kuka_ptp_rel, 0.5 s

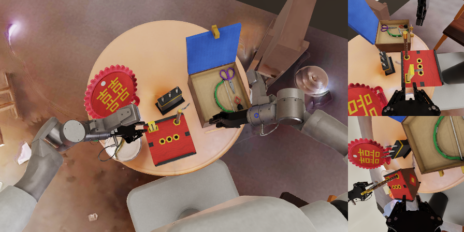R joints -17 52 -16 -108 125 36 -34, 294 -173 201, 23 61 -76, -44 -63 -64, 25. L joints -46 46 81 -86 -25 7 -45, 361 52 205, -5 -70 -71, -100 7 0, 18. Camera 141 28 1176, 22 -8 -97, -35 -94 0

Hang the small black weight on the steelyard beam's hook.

R: PTP_REL {A1 23.69, A2 -2.96, A3 -12.74, A4 11.70, A5 8.35, A6 13.50, A7 -24.11}
R: GRIP(26.2)
L: GRIP(17.7)
